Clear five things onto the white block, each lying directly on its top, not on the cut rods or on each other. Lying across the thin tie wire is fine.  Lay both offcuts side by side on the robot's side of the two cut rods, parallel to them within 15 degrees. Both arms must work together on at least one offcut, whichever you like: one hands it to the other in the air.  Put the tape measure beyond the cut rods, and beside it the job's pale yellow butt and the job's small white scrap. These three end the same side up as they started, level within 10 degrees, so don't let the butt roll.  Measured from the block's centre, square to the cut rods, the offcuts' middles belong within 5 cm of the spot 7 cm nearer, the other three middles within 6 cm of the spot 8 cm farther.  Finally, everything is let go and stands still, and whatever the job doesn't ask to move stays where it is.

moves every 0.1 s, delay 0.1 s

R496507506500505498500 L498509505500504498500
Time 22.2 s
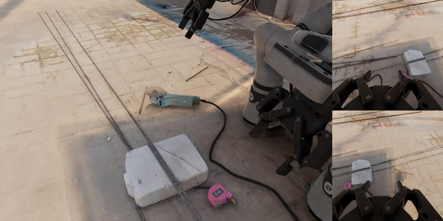C536 R513583474451587491480498598089e664538490 L542586329452587491478499598089e684537380

R493513512501510496500 L495517511501509495500
R484528526501521492500 L490538523501518490500
R475540538502530489500 L485555534502526485500
R466554551501539486500 L482572545501534480500
R460563559501545483500 L479581550500538478500
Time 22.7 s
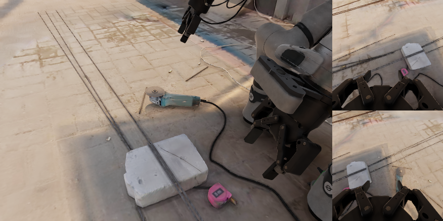C536 R510593482458591500505502600089e654530484 L540598336463593499499500600089e677530374

R455567564497550480493 L480587552497541476500
R452569564495554479493 L482590551495543475500
R449569564491556479484 L487590550491544476500
R447570562488557480491 L490589547488544477500
R446571561485557484482 L496588547486541480500
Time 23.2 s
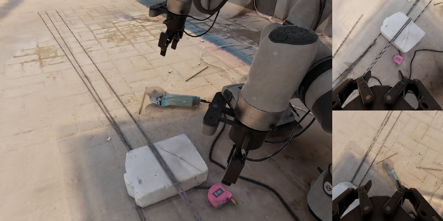C536 R498617505486598511567501575072e618513476 L538631356493600505550499587089e651515361

R447572558482557486490 L502588547485539483500
R449572558481554489481 L505587544488531487500
R450571559481551492490 L506585541490525490500
R454573555483544494490 L504577530494515494500
R457576551485539496500 L501569523497508497500
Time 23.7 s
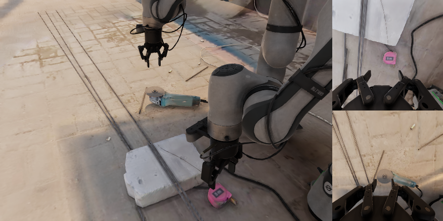C536 R482643526500600492599501517052e576516488 L542662372509599489579500562089e617511364

R463579540490527498500 L498553514498503499500
R468581531494518499500 L496540507
R476574519497510500500 L494523504
R482565510498506501500 L494511502
R487547504498503501500 L494503501
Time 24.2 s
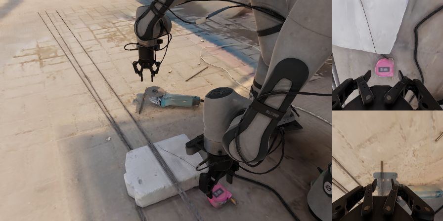C536 R474672538500599484600498492050e553531499 L543677376511599488580498559089e598515366

R490532501 L495499500
R492515500 L496498500
R493504500499500503500 L496498500
R494499499499500503500 L497498500
R495497498499500503500 L498499500
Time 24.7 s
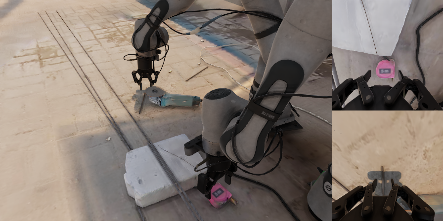C536 R472681538501599484600498491050e547537502 L541677376510599487580499560089e597515366

R496497498
R497497498
R498498498
R500498499
R500498499
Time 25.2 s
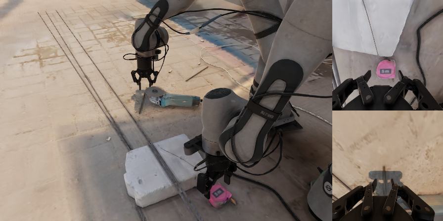C536 R471681538499599483600500491050e547537502 L541677376510599487580500559089e597515366

R501498499
R501498498
R501498498
R502498499
R502498499
R502499499
R503499499
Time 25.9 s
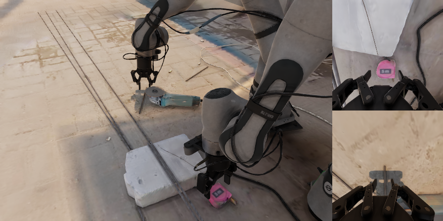C536 R471681538498599483600500491050e547537502 L541677376510599487580500560089e597515366

R503500499
R502500499
hold
hold
hold
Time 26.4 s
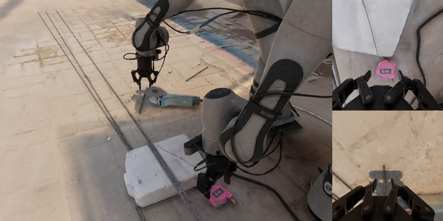C536 R471681538498599483600500491050e548537502 L541677375509599487580500560089e596516366

hold
R500505501 L502506499
R500509501 L502513499501498500500
R500512501 L503517499
R499514502500499500500 L504521499501497499500
R498514502 L504519499500497499500
R497512502 L503515500
R496510502 L501511501
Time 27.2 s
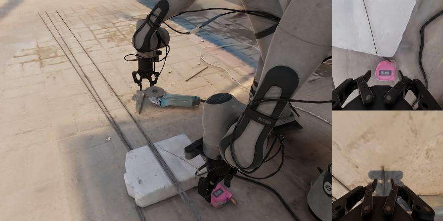C536 R472682537499599483600500491050e547537502 L542681375510599488579500562089e593517366

R496509502 L499508502
R495508502 L498506502
R495507502 L498506501
R495506502500500500460 L498506501500500499460
R496503502500500500460 L498506501500500499460
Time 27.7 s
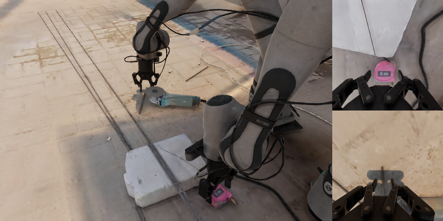C536 R472684538499599483600500492047e546538502 L542682375510599488578500562087e592517367

R497502502500500500460 L498505501500500499460
R499500501499500500463 L498504501500500500460
R501500500499500500474 L499503501500500500460
R502500499499500499484 L499502500500500500460
R503500499500500499494 L499502500500500500460
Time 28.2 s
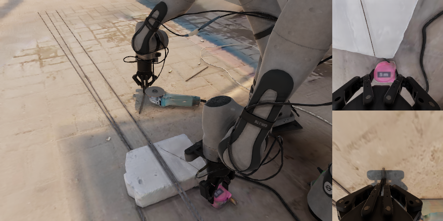C536 R471685538498599483600501492007e546539503 L542683375510599488578500562068e591518367

R503500499500500499494 L499502500
R503500499500500499494 L499502500
R503500499 L499502500
R503500499 L499502500
R503500499 L499502500
R503500499 L499502500
R503500499 L499502500
R503500499 L499502500
R503500499 L499502500
R496496499 L505502492
R489492500 L512502484
R487477501 L519500475
R486462504 L526498466
R489438505 L527485467
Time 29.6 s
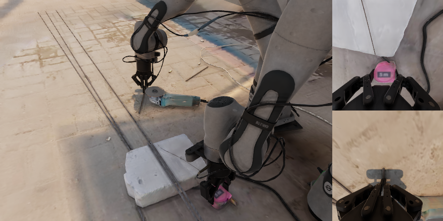C536 R469681537499598481600499492007e548537501 L544683371509599488578501562068e595516366

R494417504 L526472474
R499410493502498501494 L520445483
R504412483502495501494 L514420491
R511429465503490501494 L508402497500504500490
R517446451503487501494 L507393500501507501490
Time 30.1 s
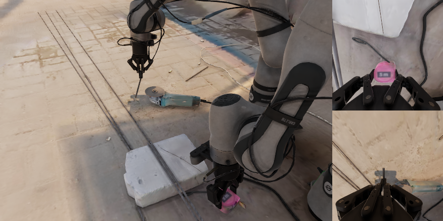C536 R467655533500598480600499497007e556528496 L545669366512598487578499563067e608513363

R523467433503484501494 L500404504502510501490
R526480420503482501494 L492419508502512501490
R528489411503480501494 L474445514502514500490
R528493409503479503494 L460466518502515498490
R526494411504479504494 L440491523502516496490
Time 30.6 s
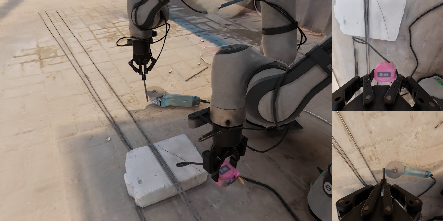C536 R475649502507598479598497520007e566519486 L537641367504599485586504552067e629510362

R525494413504480505494 L425508526502517495490
R523493418504482506494 L413522527501518494490
R521493421504485506494 L404530528501518494490
R517492433503490506494 L400534528501517495490
R513492444503494505494 L398533527500517496490
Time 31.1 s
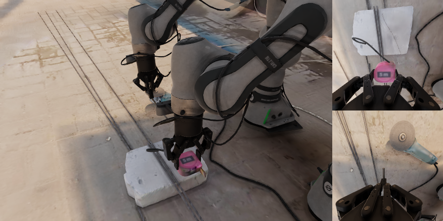C536 R486650465512598482590497543007e574515478 L504646376503599485594502533067e602515366

R507492461503497505494 L406531524500515497490
R502492473502500506494 L414529522500514497490
R497492487502501506494 L433526518500510497490
R494492495502502506494 L448523514500507497490
R493492499501502505494 L467519509500505496490
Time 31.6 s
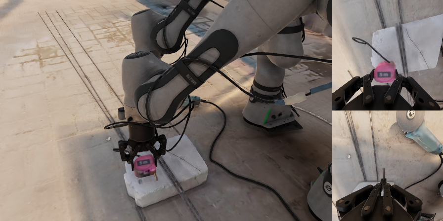C536 R490650456512598483589496545007e577514475 L477658383501599485598502522067e577527370

R492492500501501505494 L480515505500503496490
R492492500501501505494 L491509502500503497490
R492492500501501505494 L498505501500503497490
R494493500501501505494 L501500500500503497490
R497495500501501503494 L502496500500502498490
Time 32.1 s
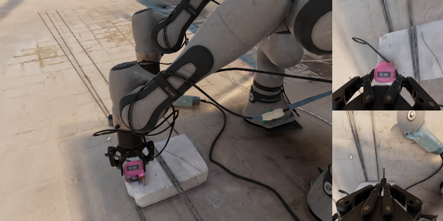C536 R488649456509598484590499544007e578514475 L473664384502599484598501521067e570533371

R499497500 L502494501500502498490
L503493501500502498490
L503494500500502498490
R499502502 L503494500500502498490
R499502502 L503494500500502498490
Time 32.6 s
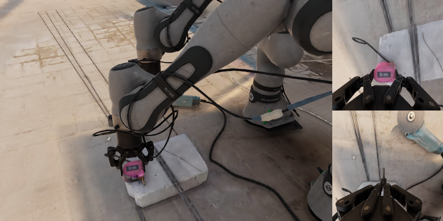C536 R488648456507598484590500544007e580513475 L473664384502599484598501520067e570533372

R499502502 L503495500
R499502502 L503496500
L503497499
L503497499
L502497499
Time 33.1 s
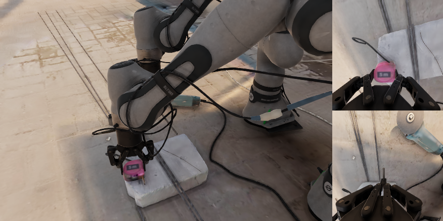C536 R488648456507599484590500544007e580513475 L473663384503599484598500519067e570533371

L502498499
L502498499
L502499500
L503500500
L503501501
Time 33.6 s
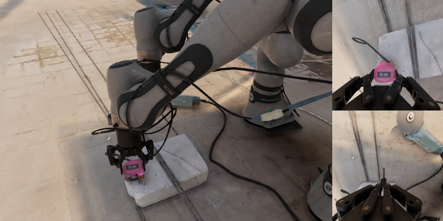C536 R488648456508598484590500544007e579513475 L473662384503599484598500519067e570533371

R498499499 L503501500
R498499499 L502501500
hold
hold
hold
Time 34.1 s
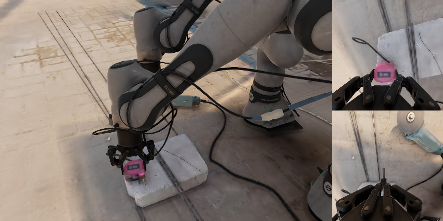C536 R488648456508599484590500544007e579513475 L474662384504599484598499519067e570533371

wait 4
L499503501
L499506501
L499507501
L498508501
L497507501
L496506501
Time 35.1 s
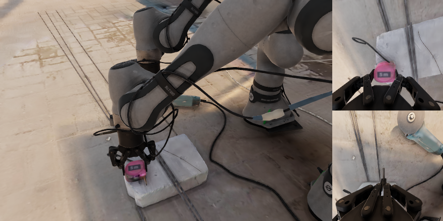C536 R487648456507598484590500544007e579513475 L475663384504599484598499519067e570533371

L496506501501500501523
L495505501501500501523
L496505501501500500523
L497504501501500500515
L499495503500500500506
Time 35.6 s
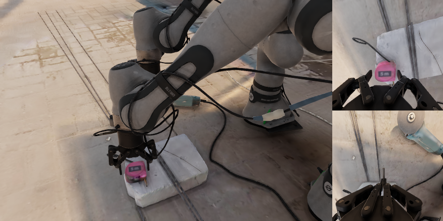C536 R487648456507598484590500544007e579513475 L474663384504599484598500519090e571533371

L500485505
L510470518
L521456530
L538445547504496500500
L554440559507493500500
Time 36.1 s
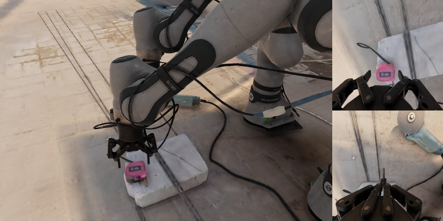C536 R487648456507598484590500544007e579513475 L476654394501599488598501519089e577528372

L564442564512489501486
L570447563515486502486
L566462555517484504476
L559475548518483506486
L548496535516484506481
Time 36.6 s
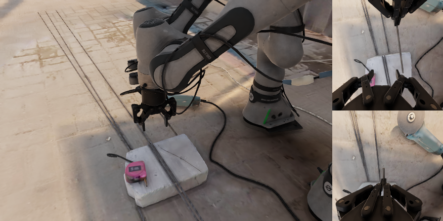C536 R487648456508598484590500544007e579513475 L495639419497599510594499534064e592518372

L538511525513486506490
L526521513508490504493
L518525507504493502500
L511520504502496501500
L505516504501497500500
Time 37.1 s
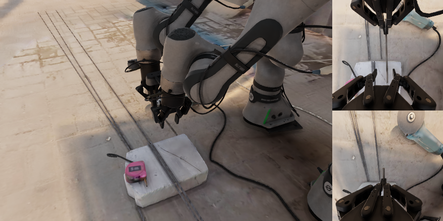C536 R487648456508598484590500544007e579513475 L503646423492598518591500542055e598516372

L503509506
L501505507
L501501507
L501500507
L501499507
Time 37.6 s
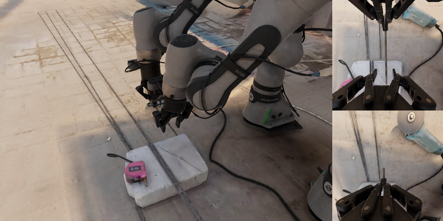C536 R487648456508598484590500544007e579513475 L503649423492598518591500542055e596516372

L501499507
L501499506
L500499504
L500499502
hold
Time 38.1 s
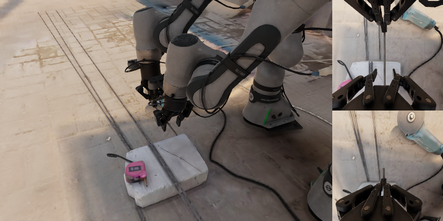C536 R487648456508598484590500544007e579513475 L504649424492598519590499544055e597516373

hold
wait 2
L499500500500500500460
L499500499500500500460
L499500499500500500460
L499501499500500500460
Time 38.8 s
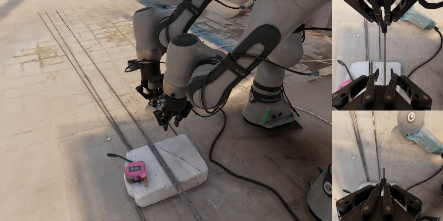C536 R487648456508598484590500544007e579513475 L503649424492598519590499544032e597516373

L500501500500500500468
L500501500500500500478
L500501501500500500488
L500501500500500500494
L500501500500500500494
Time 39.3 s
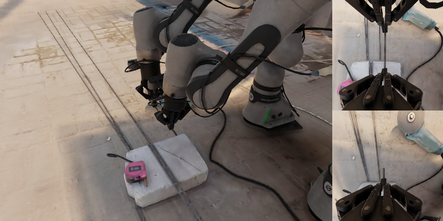C536 R487648456508598484590500544007e579513475 L503649424492598519590499544007e597516373

R501500500500500500534 L500501500500500500494
R501500500500500500534
R501499500500500500532
R501499500500500500522
R502493503500500500512
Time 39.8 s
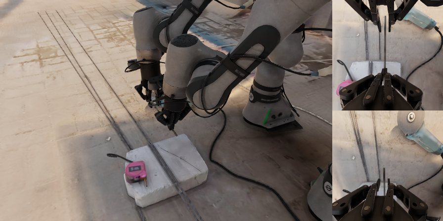C536 R488648456508598484590500544039e580513475 L503649424492598519590499544007e596516373

R503487506 L499498500
R509487521
R515489536
R525498560501495501500 L504502491
R535506576501489501500 L509505482
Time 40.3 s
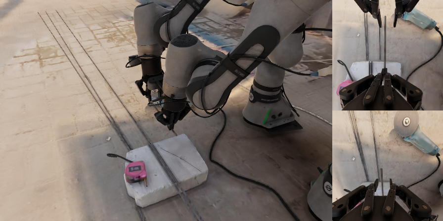C536 R490644463508599485590499544040e583512476 L503649424492598519590499544007e596516372

R542513587501478502500 L519513462
R546517590501469502500 L529520443
R546519589502459503500 L536523431
R545521588502453504500 L539523426
R542522586502447506505 L536519437
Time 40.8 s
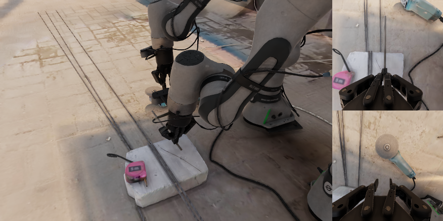C536 R505650497513599491567498574040e588511481 L509658408492598520589498546007e597516370

R541523586501443507505 L532515449499503501494
R540523586500439507506 L525511465499503501494
R539523586500438508500 L520509475499503501494
R538524587500438508500 L514507485
R539527589500437507500 L510507491
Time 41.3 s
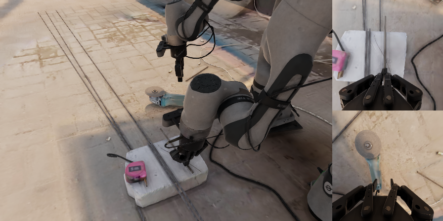C536 R520657529509600499502501600047e589511486 L516664394492598519589498545007e599515368

R537527587499442506500 L507504494
R528523569500455505500 L506503496
R526523569500459504500 L505502497
R517519555500469504500 L505502497
R519522563500470504500 L505502497
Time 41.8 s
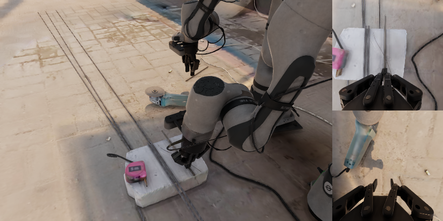C536 R533663554504600500448502585047e586513493 L517664393492598519589499545007e599515368

R512518549500478503500 L505502497
R519522563500475503500 L505501497
R523526570500479502500 L503500498
R527531579501483502500 L502499499
R524535573501489502500
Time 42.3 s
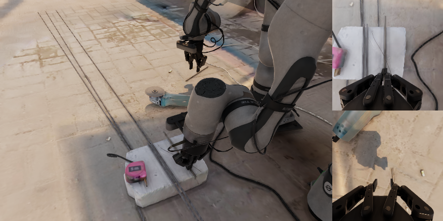C536 R542669574501600499427502568047e579518502 L518665393492598519590499543007e599515368

R519537563501494501500
R509537544501496501500
R502535529502497501500
R497526517502498502500
R496518511
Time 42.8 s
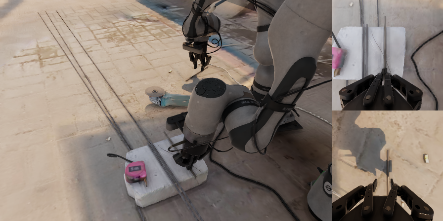C536 R548679588502600498424503564047e572525513 L518665393492598519590499543007e599515368

R496510509
R498506508502499502500
R499504508
R500505507
R500505506
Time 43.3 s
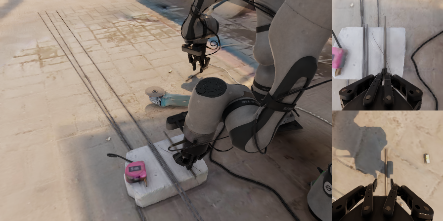C536 R547680589501600499423501564047e571527515 L518665393492598519590499543007e599515368

R500505504
R500503502
hold
hold
hold
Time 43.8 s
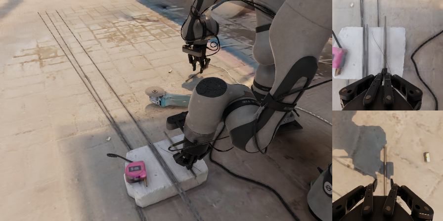C536 R547681591500600500423500564047e570528517 L518665393492598519590499543007e599515367

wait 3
R500504500 L500503501
R500508500 L500505501
R500511500 L500505501
R500513501 L500505501
R501511502 L499505501500500500514
R500508502 L499505501500500500511
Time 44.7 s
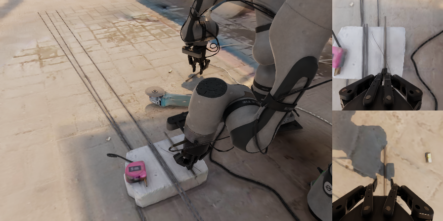C536 R547684590500600500423500564047e569529518 L519665392492598519590499544007e599515368

R500505502 L499504501500500500510
R500503502 L499504501
R500502502 L498504501
R500502502 L498504501
R500502501500500500460 L498504500
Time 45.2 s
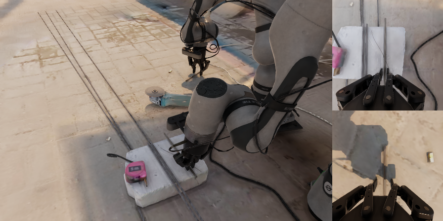C536 R547685591500600500423500564047e569530518 L519665393492598519590499544017e599515368

R500502501500500500460 L498503500
R500502500500500500460 L498501500
R500501500500500500467 L498501501
R500501499500500500477 L498501501
R500501499500500500487 L498501501
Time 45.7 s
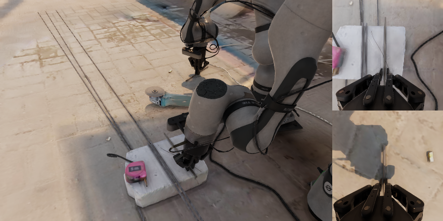C536 R547685591500600500423500564007e569530518 L519666393492598519590499544017e599515367

R500501499500500500494 L498501501
R500501499500500500494 L498501501
R500501499500500500494 L498501501
L498501501
L498501501
L498501501
R500492499 L498493500
R500482499 L499485499
R498466493 L505474488
R495449488 L512464477
R489438469 L526456456
R485434450499499499494 L539452440
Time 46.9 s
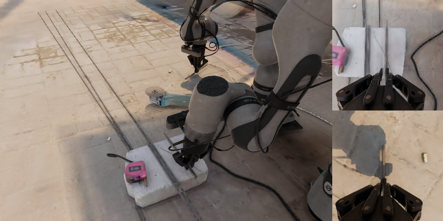C536 R544678591499600501422499563007e571526514 L519661389491598519590499544017e606513366

R479441426498496499494 L550452428499501500519
R476450411498492499494 L556454424499501500519
R475461402499488499494 L557459427499502500539
R475469401499486499494 L556463432499502500530
R475476401499484500494 L549469443499502500540
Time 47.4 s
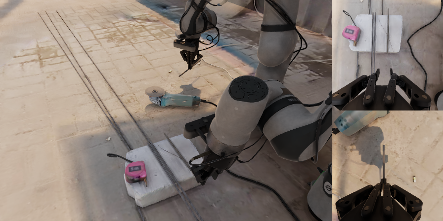C536 R530664564500600500415500553007e580516498 L532647362491598519589499545049e629510363

R475480403500482500494 L543474453499502499534
R477483404500480500494 L534480466499502499532
R478484406501478500494 L527485475499502499523
R481485406501477500494 L520490485499501499513
R484485407502476500494 L515493492
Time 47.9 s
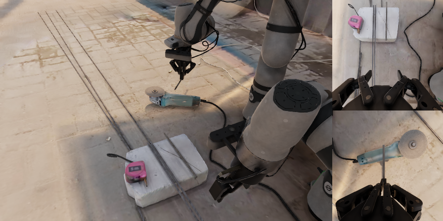C536 R517661528500600498404500527007e588512487 L542641348490598520589500545090e644512365

R489485408502476500494 L513495496
R493485408502475500494 L511496497
R497486408502476500494 L511496497
R501486408502476500494 L510496497
R505486408502477500494 L508496497
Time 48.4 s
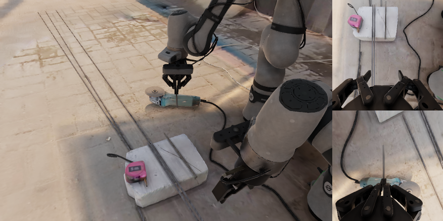C536 R510659491500600499400500493007e592510479 L543640348491598519590500544089e646512365

R508486408501478500494 L506497498
R513486408501481500494 L503498499
R516486409500482499494
R518488409501485499494
R518489409501487499494
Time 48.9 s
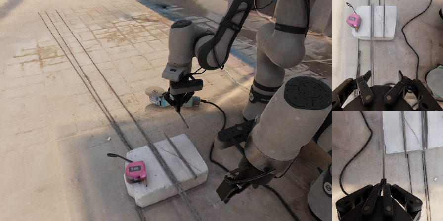C536 R512658455500600499407499464007e595510473 L545639347491598519590500544089e649513366

R515491410501491499494
R513495411501494499494 Le495499504
R511502420 Le495499505
R509509429
R505515447501502498494 L498501502
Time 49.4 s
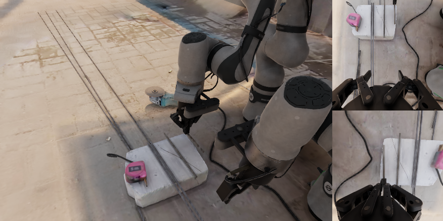C536 R518657421499600498411498454007e592511467 L545639347491598518590500544089e649513366

R500519462502502498494 L498501502
R496520479 L498501503
R494520490 L498501502
R493516496
R494511499
